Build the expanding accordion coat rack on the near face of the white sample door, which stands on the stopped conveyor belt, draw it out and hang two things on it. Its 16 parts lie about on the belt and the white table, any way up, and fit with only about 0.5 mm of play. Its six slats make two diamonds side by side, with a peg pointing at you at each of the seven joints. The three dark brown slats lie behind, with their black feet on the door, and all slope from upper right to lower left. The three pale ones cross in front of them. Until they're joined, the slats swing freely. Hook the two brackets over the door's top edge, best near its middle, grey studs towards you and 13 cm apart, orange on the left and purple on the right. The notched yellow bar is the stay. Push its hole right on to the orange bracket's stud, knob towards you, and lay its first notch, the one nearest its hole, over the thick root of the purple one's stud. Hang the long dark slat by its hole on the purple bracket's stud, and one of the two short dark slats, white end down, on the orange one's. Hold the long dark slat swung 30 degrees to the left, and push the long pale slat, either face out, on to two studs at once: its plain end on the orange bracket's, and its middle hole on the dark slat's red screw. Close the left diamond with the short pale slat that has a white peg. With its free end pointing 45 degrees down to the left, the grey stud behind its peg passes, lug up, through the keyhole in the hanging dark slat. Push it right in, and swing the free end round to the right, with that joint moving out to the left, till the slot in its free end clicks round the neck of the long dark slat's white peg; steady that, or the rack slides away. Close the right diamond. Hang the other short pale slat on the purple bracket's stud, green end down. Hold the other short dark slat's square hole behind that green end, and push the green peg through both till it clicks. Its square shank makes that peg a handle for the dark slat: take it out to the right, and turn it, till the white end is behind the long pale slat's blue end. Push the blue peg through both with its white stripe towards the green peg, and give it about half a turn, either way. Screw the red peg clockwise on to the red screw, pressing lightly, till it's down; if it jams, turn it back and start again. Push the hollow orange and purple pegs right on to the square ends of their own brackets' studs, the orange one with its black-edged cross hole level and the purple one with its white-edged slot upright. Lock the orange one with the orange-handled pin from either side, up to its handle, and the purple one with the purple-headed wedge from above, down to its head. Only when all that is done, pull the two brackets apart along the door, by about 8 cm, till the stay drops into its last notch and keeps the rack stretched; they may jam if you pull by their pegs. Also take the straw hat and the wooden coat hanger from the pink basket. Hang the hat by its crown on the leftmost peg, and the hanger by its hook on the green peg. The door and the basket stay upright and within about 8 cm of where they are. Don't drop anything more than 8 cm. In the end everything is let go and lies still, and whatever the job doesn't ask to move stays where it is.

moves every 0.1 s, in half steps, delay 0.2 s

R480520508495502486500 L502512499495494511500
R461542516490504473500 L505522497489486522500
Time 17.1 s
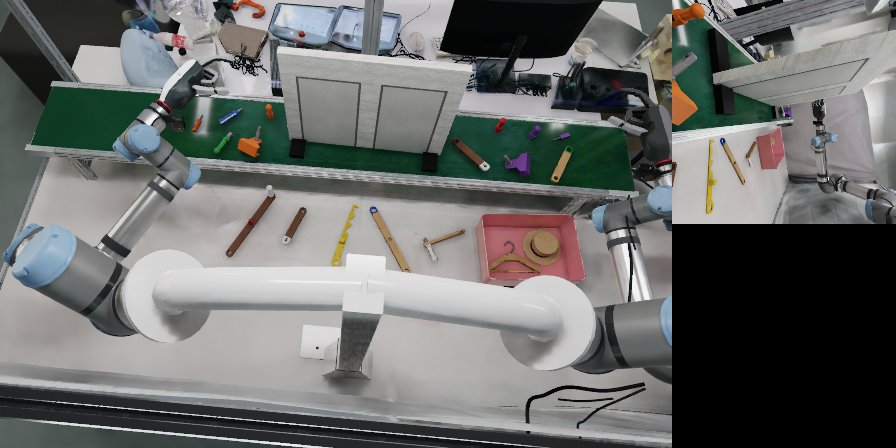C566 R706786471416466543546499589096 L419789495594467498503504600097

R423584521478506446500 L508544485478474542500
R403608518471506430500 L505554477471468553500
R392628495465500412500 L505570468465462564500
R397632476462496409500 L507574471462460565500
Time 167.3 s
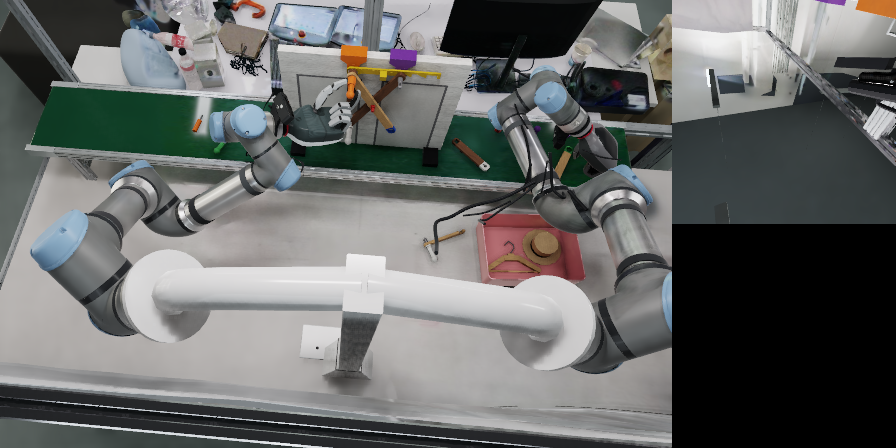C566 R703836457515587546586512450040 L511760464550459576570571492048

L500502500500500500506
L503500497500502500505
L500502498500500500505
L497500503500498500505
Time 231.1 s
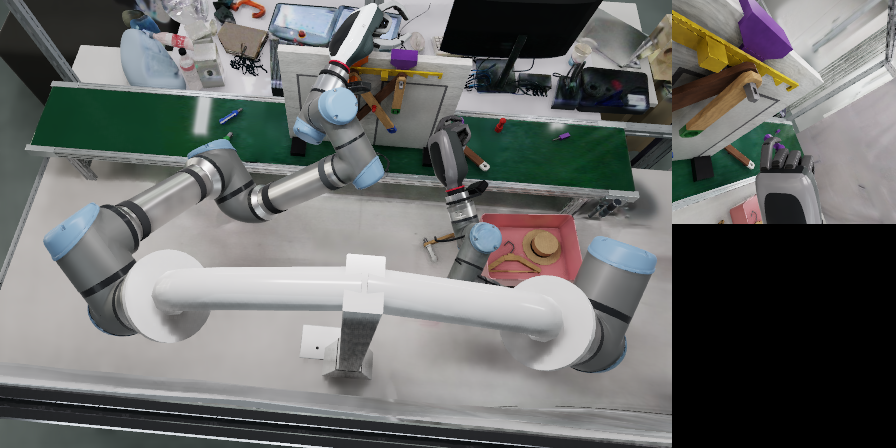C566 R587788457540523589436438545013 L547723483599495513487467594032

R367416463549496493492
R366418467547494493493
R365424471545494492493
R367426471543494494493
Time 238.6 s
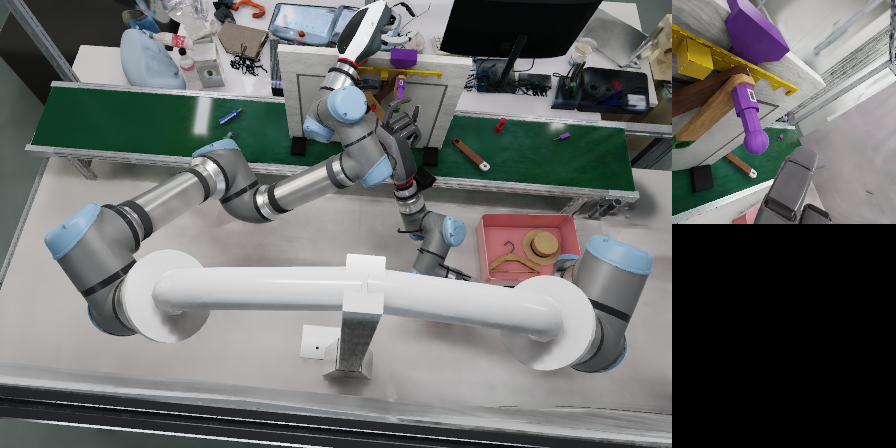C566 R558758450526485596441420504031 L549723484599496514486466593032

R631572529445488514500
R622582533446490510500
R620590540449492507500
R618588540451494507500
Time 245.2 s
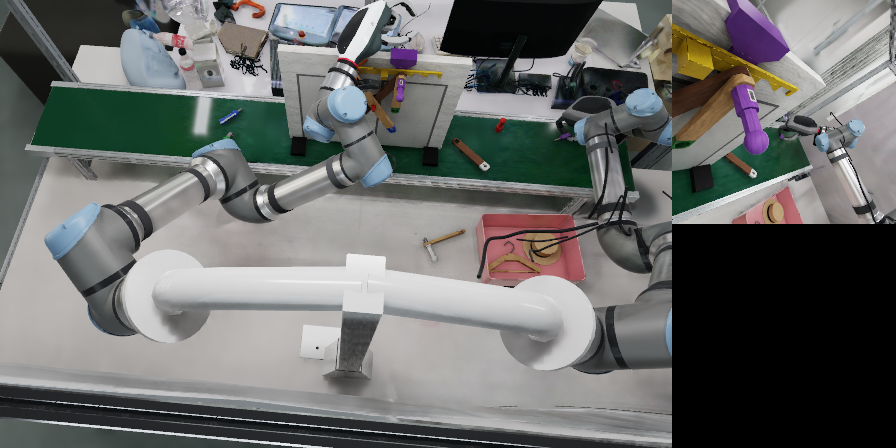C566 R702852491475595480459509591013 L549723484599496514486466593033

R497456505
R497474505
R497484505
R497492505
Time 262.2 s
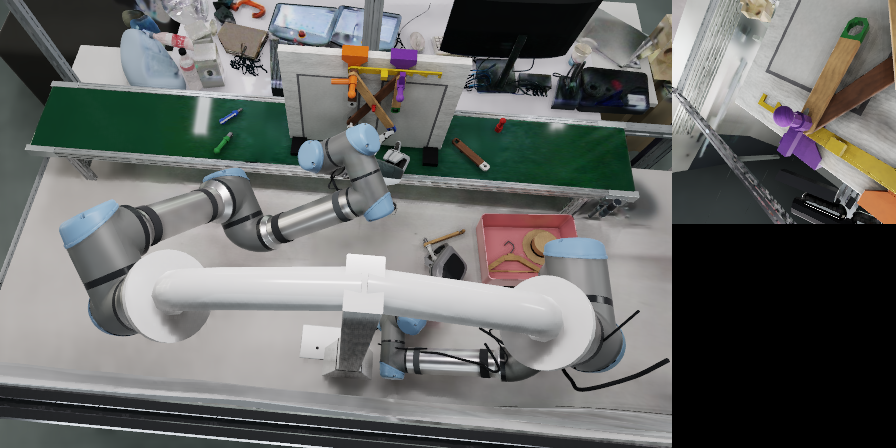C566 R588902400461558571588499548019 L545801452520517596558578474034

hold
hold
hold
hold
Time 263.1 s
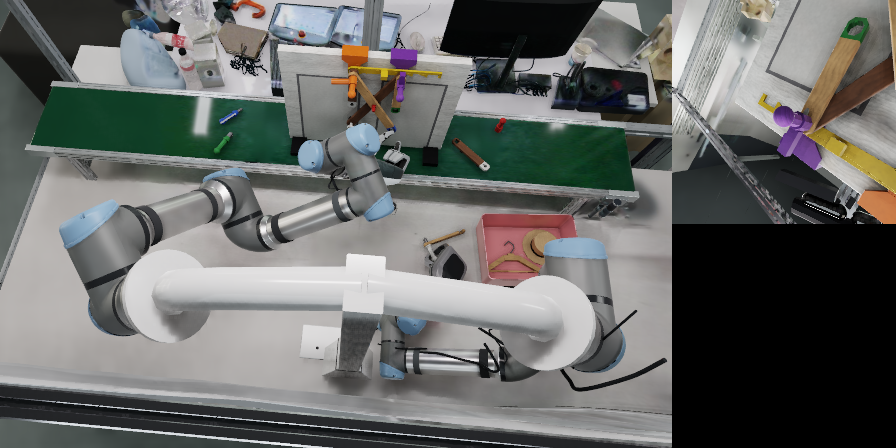C566 R588903400461558571588499548014 L545801452520517596558578474034

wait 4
R500492500
R500482500
R500462500
R502450500
R502452500
R504464501
R502482500
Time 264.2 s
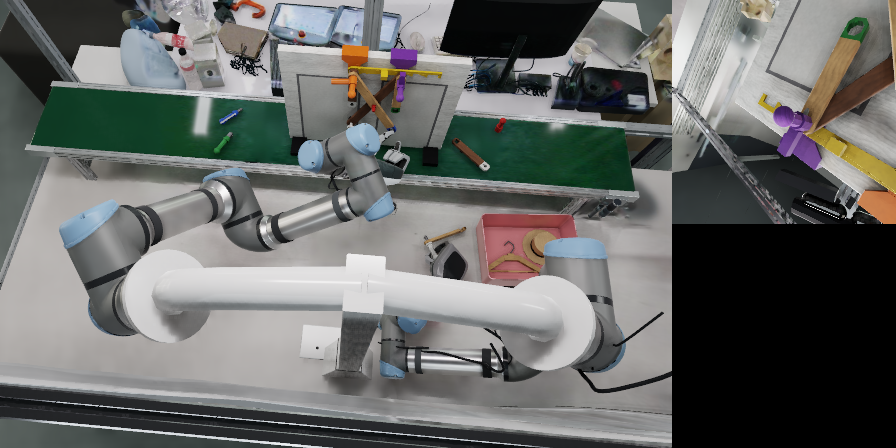C566 R587895400461558571588500548014 L545801452520517596558578474034

R502492500
hold
hold
R502486499499500504491 L477508495500502502500
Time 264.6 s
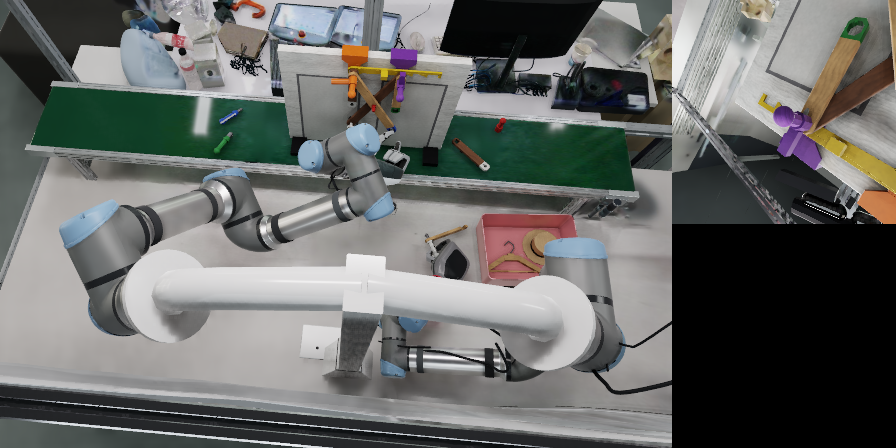C566 R587893400461558571588499548014 L545801452520517596558578474034

R502470499498500508491 L455518490499504504500
R503426495494500527491 L410538483499506512500
R504394493490500543491 L380550484500508518500
R501360496489502563491 L354554484505508524500
R498356501490502570491 L350550492508510527500
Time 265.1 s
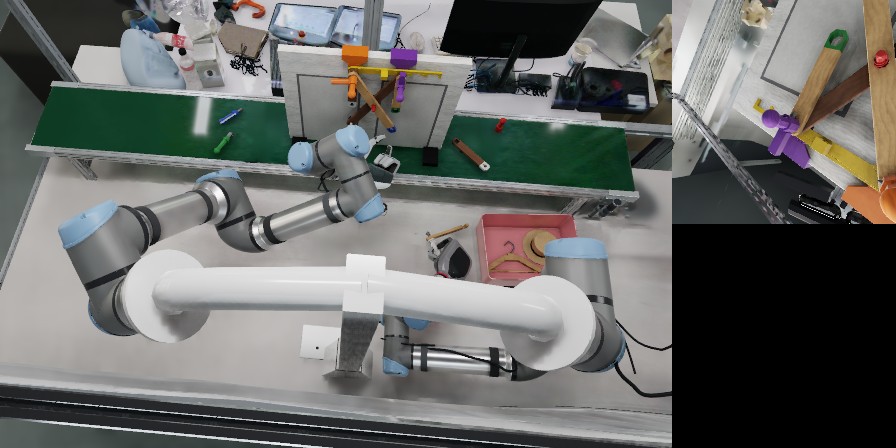C566 R587881399453554569587514548014 L532807448522519596552581472034

R476354513490502576491 L349548506508508529500
R461360520490500578491 L349550520505506530500
R428374526492498576491 L357552540504502528500
R409384530493496574491 L364554556504502528500
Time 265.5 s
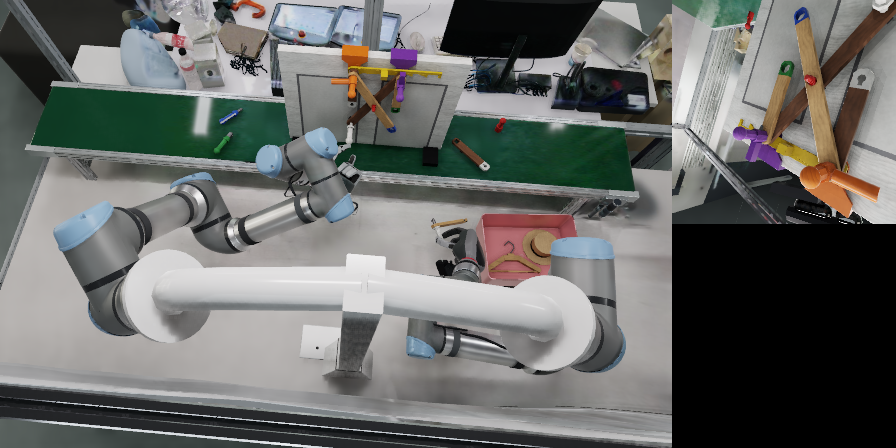C566 R584856401434532567572553545014 L506816448524520595536589472034

R389398534494496570491 L374556575504502528500
R387400537492496568491 L378558582504504528500
R385402535492496568491 L404548568503504523500
R385398537490498570491 L427538551502504519500
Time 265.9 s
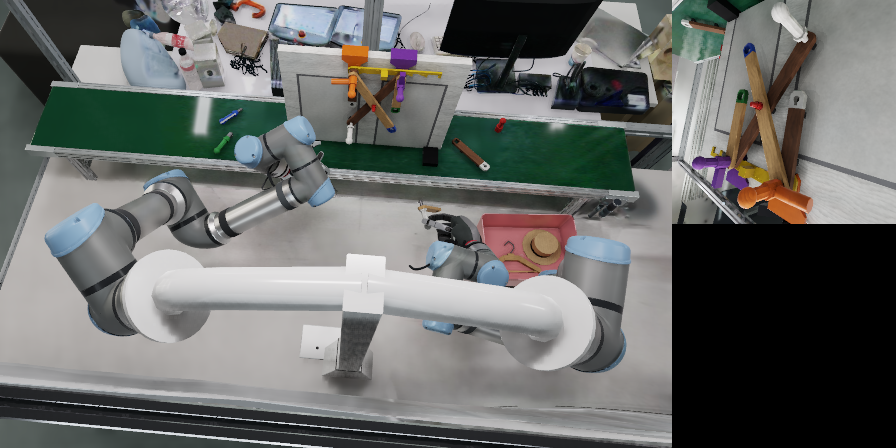C566 R566836406424503565540581543014 L483826459522521595520595474034

R389398538487502575491 L464520522500502510500
R390396540481504580491 L481508512
R396400550477506583491 L493500503
R400404561473508582491 L493500503
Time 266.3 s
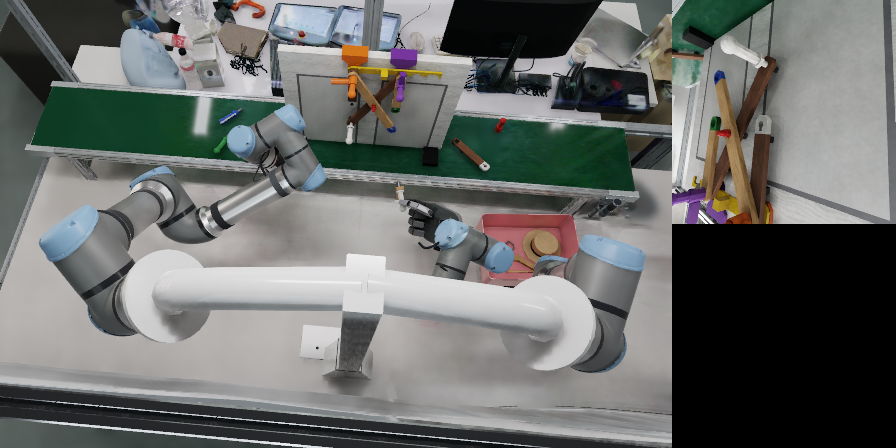C566 R546818413430473566499593536014 L475831465523523595511596474034

R402416578474510576491 L495498503
R402424586478510569491 L495498503
R401436598482508559491 L497498503
R400440602485506554491
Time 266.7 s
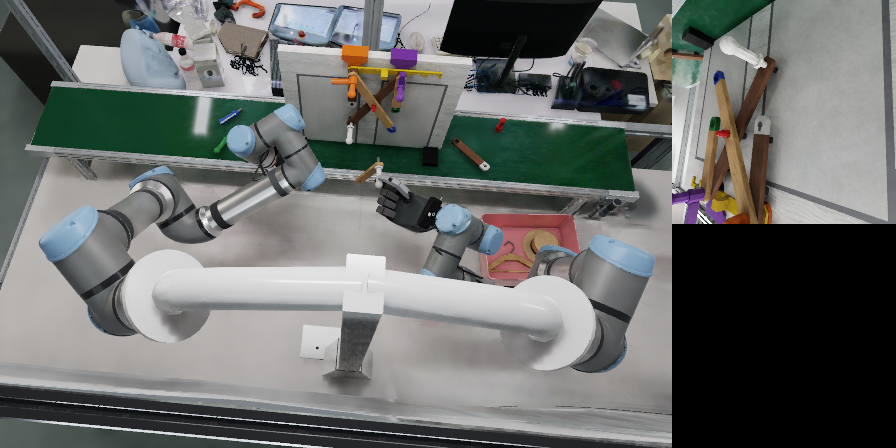C566 R528802426452455575456587523014 L474831465522523595511596474034

R417456602488504542491
R433466595492504535491
R467484587496502518491
R486490579498500510491
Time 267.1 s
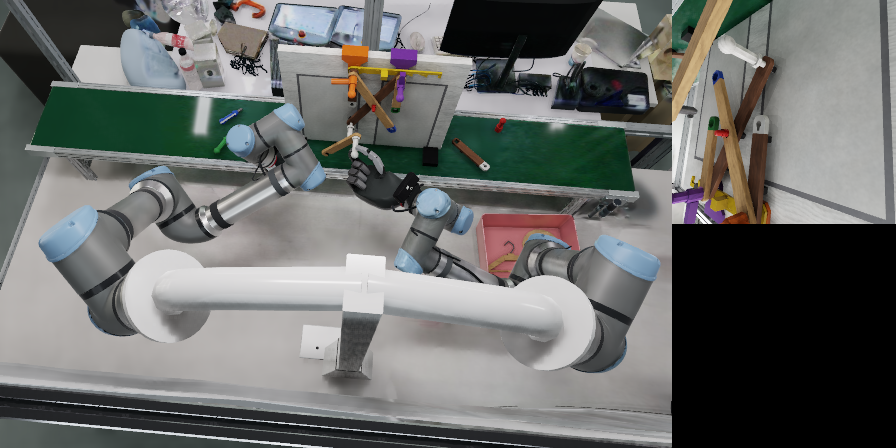C566 R513794444468450581434572519014 L474831466522523595511596474034

R502496560
R502496544
R501498521
R500498510
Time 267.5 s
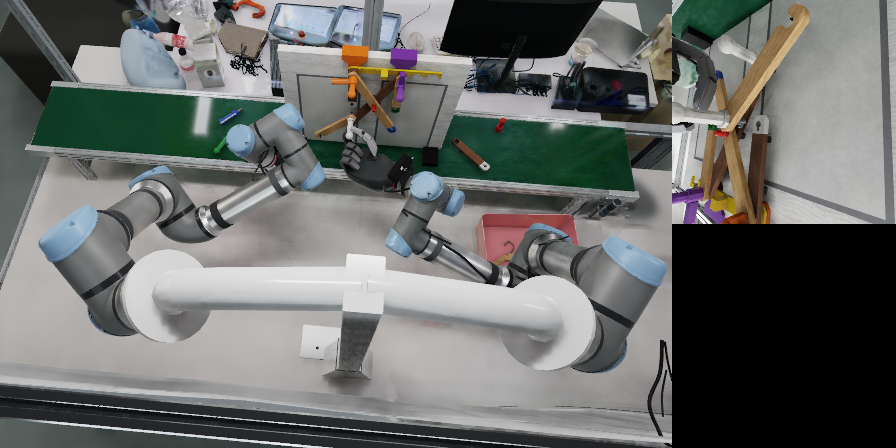C566 R512793456471450581431570518014 L474831466522523595511596474034

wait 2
R499498504
R498498510502498499491
R499498514
R499496514502496499491
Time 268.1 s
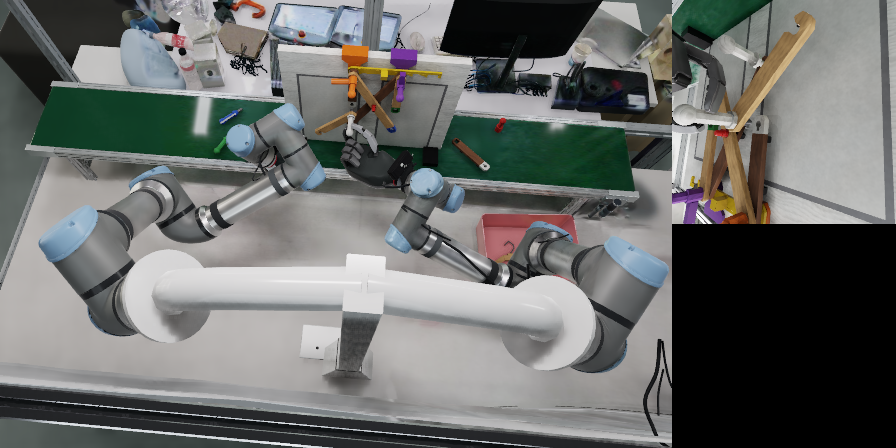C566 R512793458470450581431570518014 L474831466522523595511596474034

R500498508
R501498504
hold
hold
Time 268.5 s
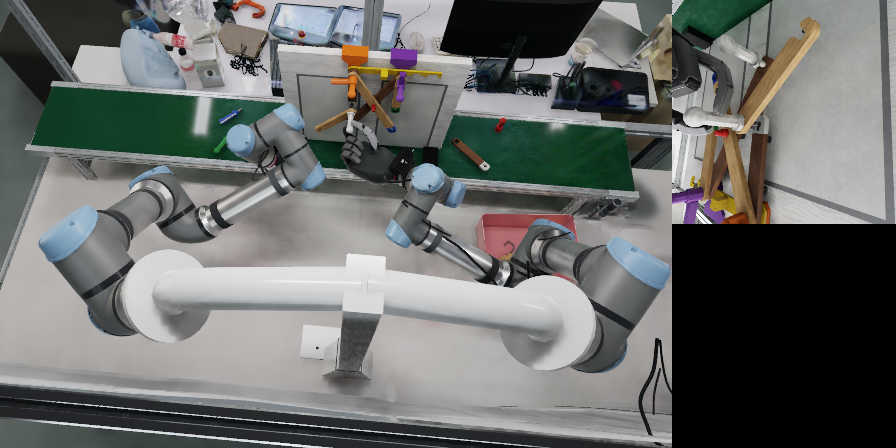C566 R512792460469449580431570518014 L474831466522523595511596474034

hold
R501502504498502500491
R503502507496504501491
R503502513496504501491
R501498515
R499498514
R500498510
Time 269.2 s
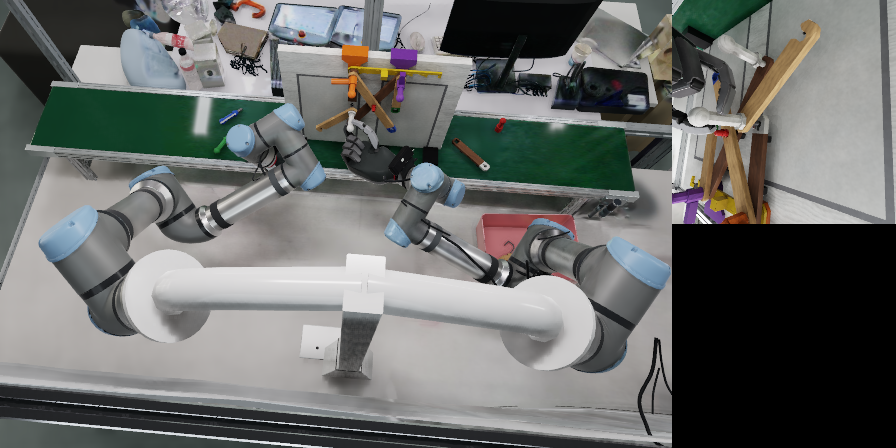C566 R512793461470450582431570518014 L474831466522523595511596474034

R499500506
hold
hold
hold
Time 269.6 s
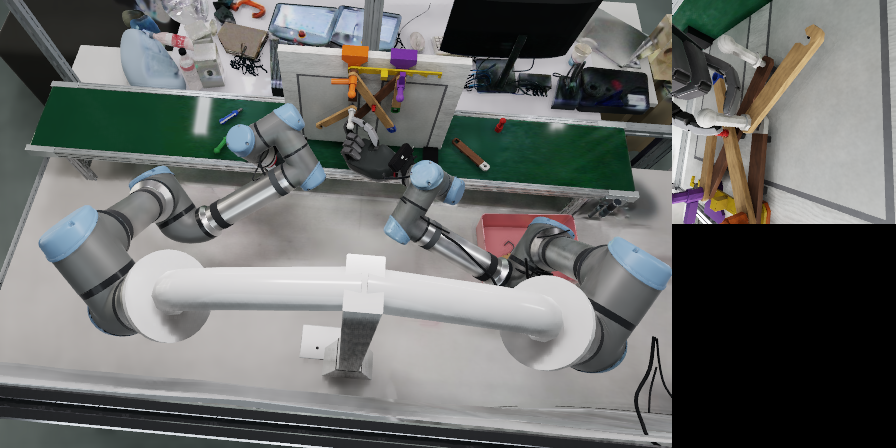C566 R512793463470450582431570518014 L474831466522523595511596474034

hold
R501500502499502498491
R501500504
R502500511
R503500515499500498491
R503500515
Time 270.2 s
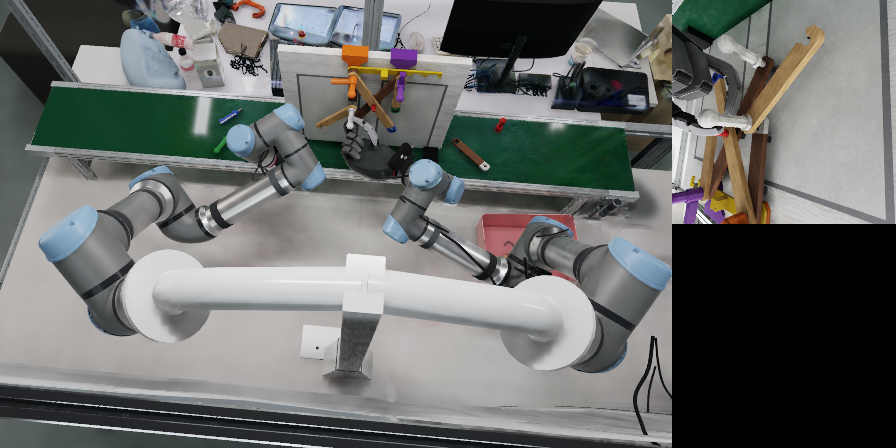C566 R512793463471451582432571518014 L474831466522523595511596474034

R502500511
R501500506
hold
hold
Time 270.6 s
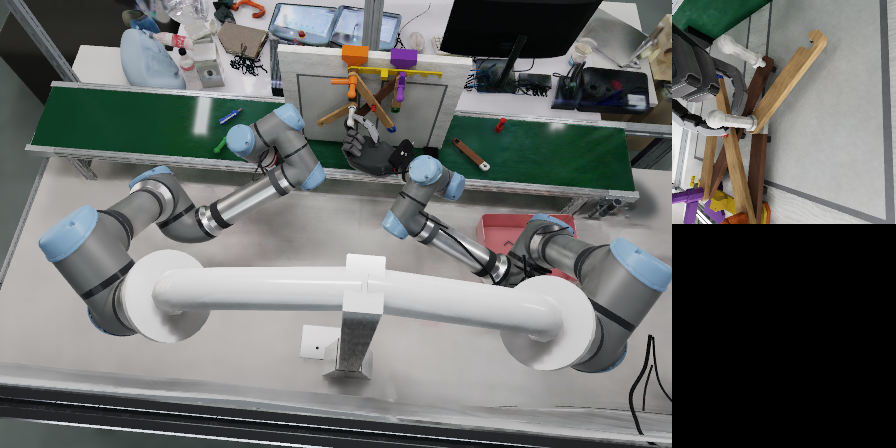C566 R513793466470452582432572517014 L474831466522523595511596474034

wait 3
R496500499499500496491
R494500499500500492491
R488502499498502481491
R484502498500502475491
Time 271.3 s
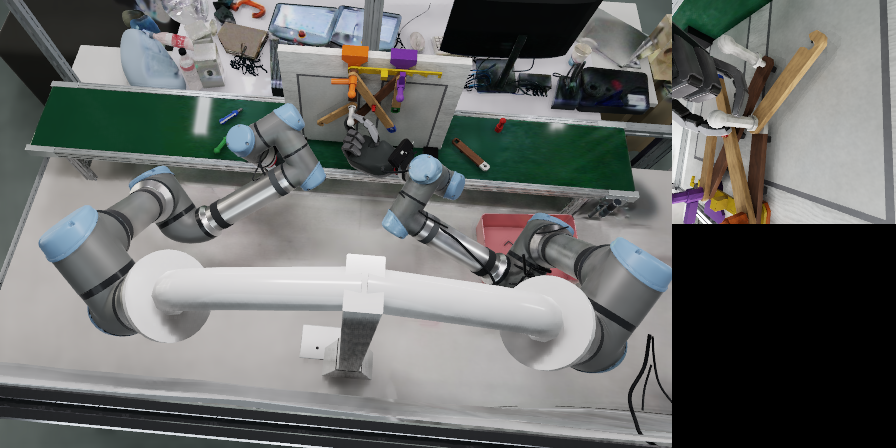C566 R512793466469453583434573517014 L474831466522523595511596474034

R480500499499502471491
R480500499499500471491
R479498501497500470491
R480496499497500470491
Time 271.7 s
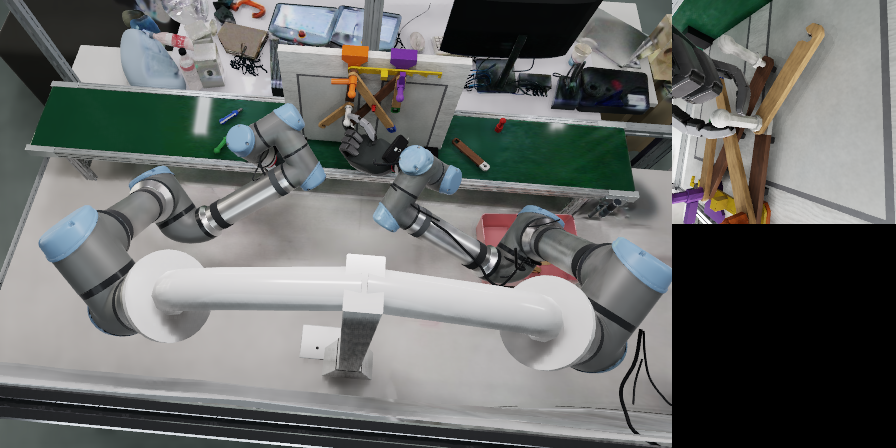C566 R509793466463459583447583517014 L474831466522523595511596474034

R480496499496500472491
R480496499498500473491
R479494501498500473491
R480494499499500471491
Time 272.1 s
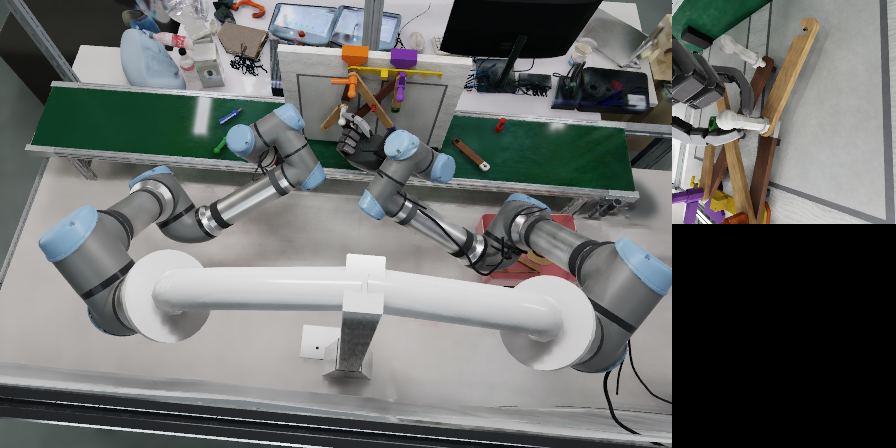C566 R506792466456468584463591515014 L474831466522523595511596474034

R480492499497500470492
R480492499497500470492
R479492501499500471492
R481492502499500471492
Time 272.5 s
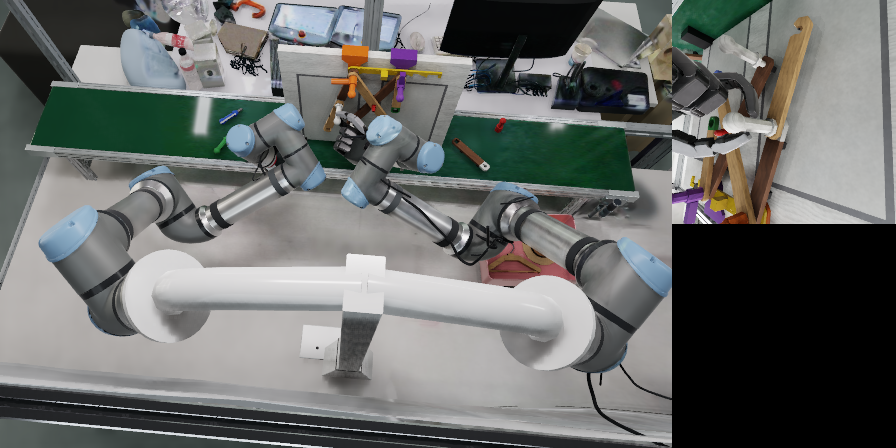C566 R502791466452478585480597514014 L474831466522523595511596474034

R481490502498502473492
R478490499496502472492
R481490502499500471492
R482492500499500471492
